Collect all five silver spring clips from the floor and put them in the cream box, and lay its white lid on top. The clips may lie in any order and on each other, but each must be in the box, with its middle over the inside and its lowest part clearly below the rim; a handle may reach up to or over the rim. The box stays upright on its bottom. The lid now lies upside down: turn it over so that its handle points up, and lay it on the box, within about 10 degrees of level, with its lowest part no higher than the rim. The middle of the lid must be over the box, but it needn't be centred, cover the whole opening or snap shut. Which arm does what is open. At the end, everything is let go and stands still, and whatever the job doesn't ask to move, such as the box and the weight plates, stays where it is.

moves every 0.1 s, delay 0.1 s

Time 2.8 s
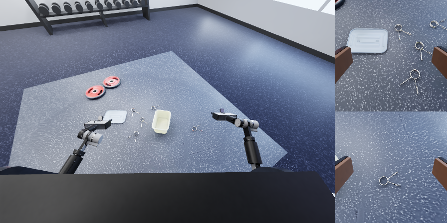C554 R615699394498569572600502501074e623658256 L382707379498567574600501502074e380661239 E500554

B518508486
B517509486
B517509486
B517509486
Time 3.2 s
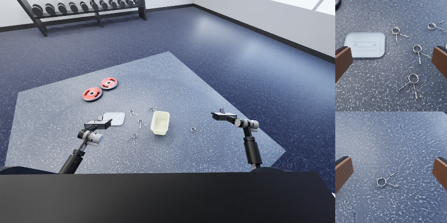C554 R610698395497569572600502502074e619658256 L378706379498567574600501502074e376660239 E500554

B518509487
B518509487
B518509486
B518509486
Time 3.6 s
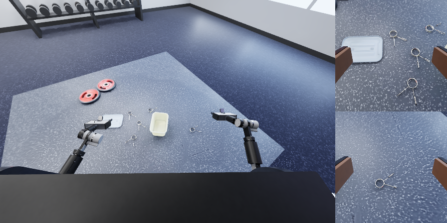C554 R613699392498569572600502502074e622659254 L380707377498567574600501502074e379661237 E500554

B518508486
B518508486
B518508486
B518509486
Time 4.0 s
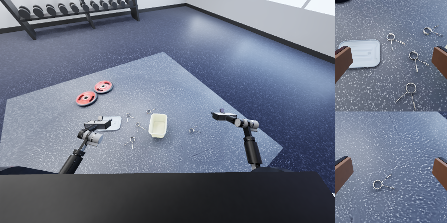C555 R611700387499569572600502500074e618660249 L378709375499567574600501501074e375662235 E500554

B518509486
B518509486
B517509487
B517509486
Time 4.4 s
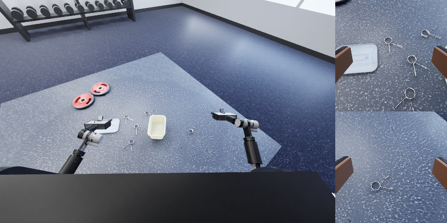C554 R614698394498569572600502501074e622658256 L381706380498567574600501501074e379660240 E500554

B517509486
B518509486
B518509486
B518509486
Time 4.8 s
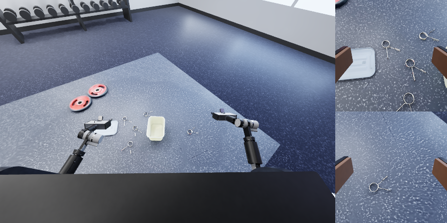C554 R613700390498569572600502501074e621660252 L381708377498567574600501501074e378662236 E500554

B518508486
B518508486
B518508487
B517509487
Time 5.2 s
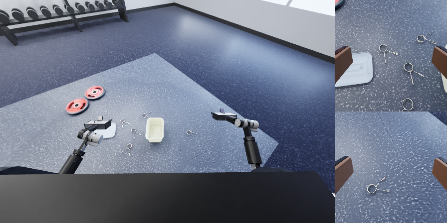C554 R613703390498569572600502502074e622663252 L380711376498567574600501502074e378665235 E500554

B517509486
B517509486
B518509486
B518509486
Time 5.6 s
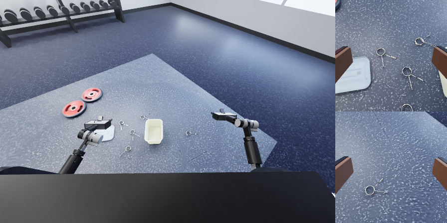C554 R611700393497569572600502502074e621660255 L379709377498567574600501502074e378662237 E500554

B518509486
B518509486
B517509486
B517509486
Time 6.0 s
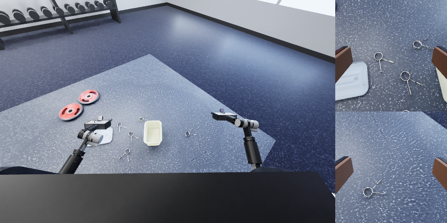C554 R610699393497569572600502502074e620659255 L377707376497567574600501503074e377661235 E500554

B517509486
B518508487
B518508487
B518508487
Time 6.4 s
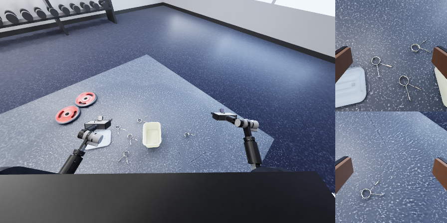C554 R610704389498569572600502502074e619664251 L377713374498567574600501502074e376666234 E500554

B518509486
B518509486
B518509486
B517509486
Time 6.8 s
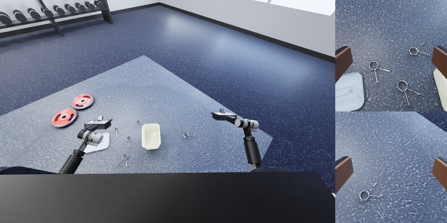C554 R613700393498569572600502502074e622660255 L380709378498567574600501502074e379662238 E500554

B517508486
B517508486
B517508486
B518508486
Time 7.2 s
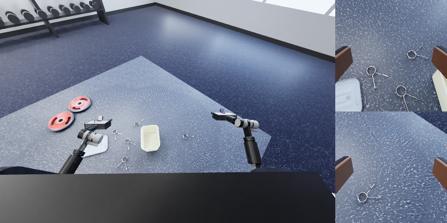C554 R614699392498569572600502501074e622658254 L382707379499567574600501501074e379661239 E500554

B518508486
B518508487
B518508486
B518508486
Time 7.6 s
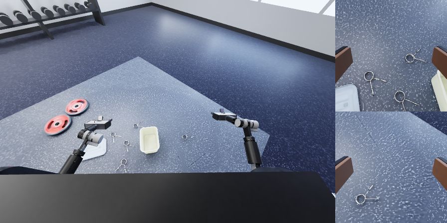C554 R610702393498569572600502501074e618662255 L377710379498567574600501502074e375664239 E500554

B518508486
B518507486
B518507486
B518507486
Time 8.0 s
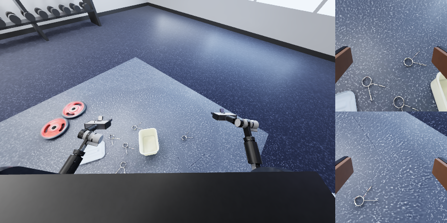C554 R613699395497569572600502502074e623659257 L381708378497567574600501503074e380661237 E500554

B519507486
B519507487
B519506487
B519506486
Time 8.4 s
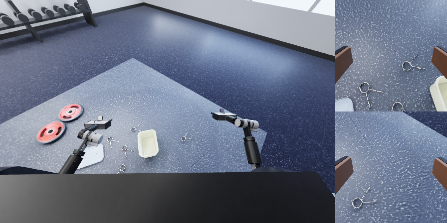C554 R611698393498569572600502502074e620658255 L378706378498567574600501502074e377660238 E500554

B519506486
B518507486
B518507486
B518507486
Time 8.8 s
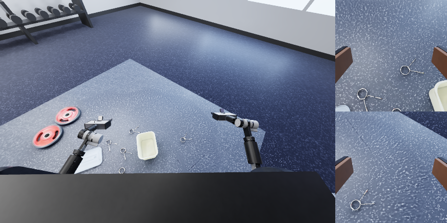C555 R612702388497569572600502502074e622661250 L380710372498567574600501502074e379664232 E500554

B519506486
B519506486
B519506486
B519507486
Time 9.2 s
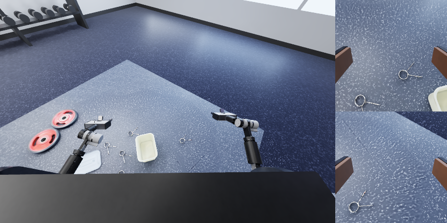C554 R613700393498569572600502501074e621660255 L380708380498567574600501501074e378662240 E500554

B519507486
B519507486
B519507486
B518507487
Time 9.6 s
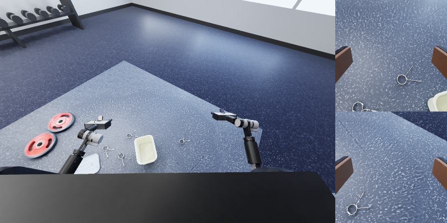C554 R611699394497569572600502502074e621659255 L379708376497567574600501503074e378661236 E500554

B518506487
B514504490
B509502493
B505501496
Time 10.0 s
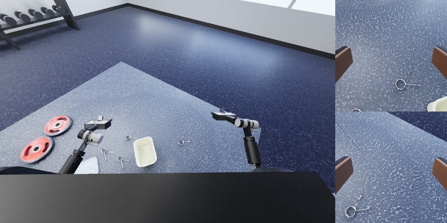C555 R613699388498569572600502501074e621659250 L380707374498567574600501501074e378661234 E500554

hold
hold
hold
hold
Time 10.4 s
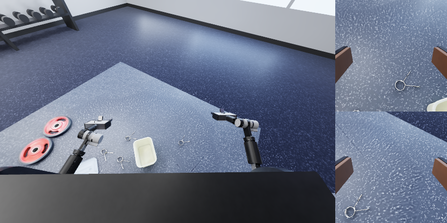C555 R612699388498569572600502501074e621659250 L380707373498567574600501502074e378661232 E500554

L501504491497500500500
L503508481495500500500
L505512469491500500500
L506517459488500499500
L507518454487500499500
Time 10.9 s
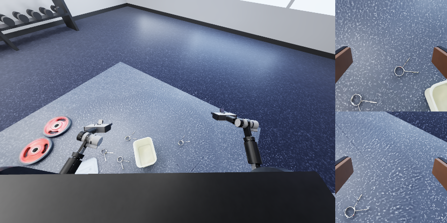C555 R612699388498569572600502501074e621659250 L382713360499576564600500502074e378661228 E500554

L507519450486500500500
L507519451486500500500
L507520451486500499500
L508519451486500499500
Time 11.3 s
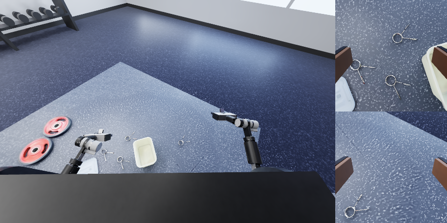C555 R612699388498569572600502501074e621659250 L384722338499589545600500502074e379661220 E500554

L508519450486500500500
L508519451486499499500
L507520450485499499500
L507520450486500499500
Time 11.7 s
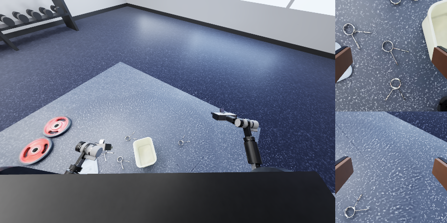C555 R612699388498569572600502501074e621659250 L388730315499597524600500503074e380660213 E500554

L508519451486500499500
L507519450486500500500
L507519450486500500500
L507519452486499499500
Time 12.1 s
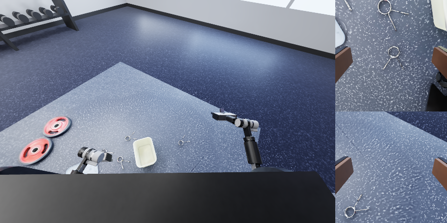C555 R612699388498569572600502501074e621659250 L391739292500600501600500503074e382659208 E500554

L507518454487499499500
L505513465490500500500
L504509476493500500500
L503507484495500500500e508500497
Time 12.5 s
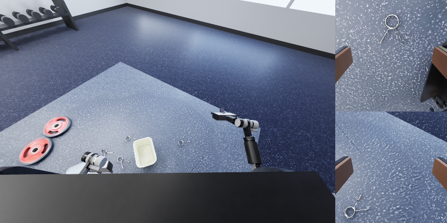C555 R612699388498569572600502501074e621659250 L393745277501599486600500504074e384659205 E500554

L502504490497500500500e507500498
L501502495
hold
hold
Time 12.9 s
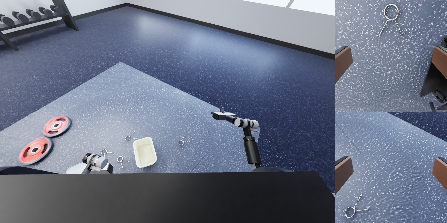C555 R612699388498569572600502501074e621660250 L394746274501599483600500504074e386659204 E500554

hold
R500507500e500507500 L500507500e500507500
R500514500e500514500 L500514500e500514500
R500518500e500517500 L500517500e500517500
R500518500e500517500 L500517500e500518500
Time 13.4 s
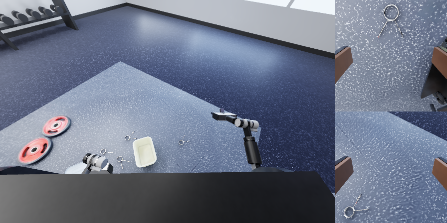C554 R613702394497569572600502503074e624661256 L397748277501599483600500505074e390661207 E500554

R500517500e500518500 L500517500e500518500
R500517500e500517500 L500518500e500518500
R500517500e500517500 L500518500e500517500
R500517500e500517500 L500517500e500517500
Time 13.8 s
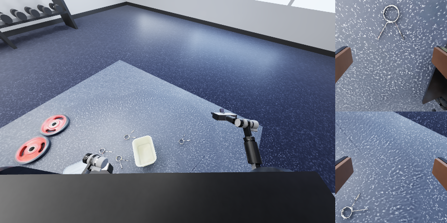C554 R609701392497569572600502502074e619661254 L391748276501599483600500504074e384661207 E500554

R500518500e500517500 L500517500e500517500
R500518500e500517500 L500517500e500518500
R500517500e500518500 L500517500e500518500
R500517500e500517500 L500518500e500518500
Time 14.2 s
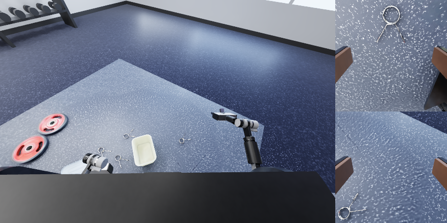C554 R611702394497569572600502502074e620662255 L393749278501599483600500504074e385661209 E500554

R500517500e500517500 L500518500e500517500
R500517500e500517500 L500517500e500517500
R500518500e500517500 L500517500e500517500
R500518500e500517500 L500517500e500517500
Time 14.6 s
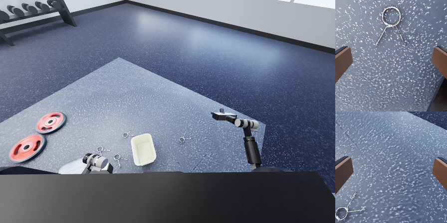C554 R615702397497569572600502502074e624662259 L397749281501599483600500505074e390662212 E500554

R500517500e500518500 L500517500e500518500
R500517500e500518500 L500518500e500518500
R500517500e500517500 L500518500e500517500
R500517500e500517500 L500517500e500517500
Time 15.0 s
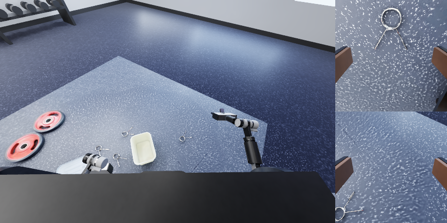C555 R611703391497569572600502502074e620663253 L393750276501599483600500504074e386662206 E500554

R500518500e500517500 L500517500e500517500
R500518500e500517500 L500517500e500517500
R500517500e500517500 L500517500e500518500
R500517500e500518500 L500518500e500518500
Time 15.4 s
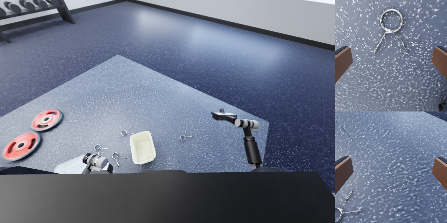C554 R612703395498569572600502502074e621662257 L394749281501599483600500504074e386662211 E500554

R500517500e500518500 L500518500e500518500
R500517500e500517500 L500517500e500517500
R500518500e500517500 L500517500e500517500
R500518500e500517500 L500517500e500517500
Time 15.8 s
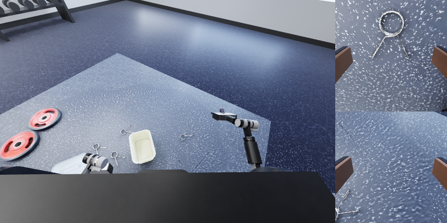C554 R614700391497569572600502502074e624659253 L397746275501599483600500505074e389659205 E500554

R500517500e500517500 L500518500e500517500
R500517500e500517500 L500518500e500517500
R500518500e500518500 L500517500e500518500
R500517500e500518500 L500517500e500518500
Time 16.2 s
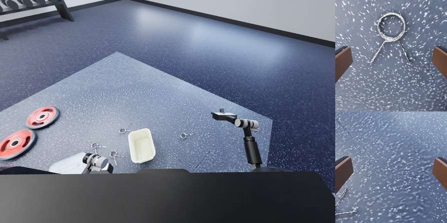C555 R613703394496569572600502504074e626662256 L398749274501599483600500506074e392662204 E500554

R500517500e500517500 L500517500e500517500
R500517500e500517500 L500517500e500517500
R500518500e500517500 L500518500e500517500
R500518500e500517500 L500518500e500517500
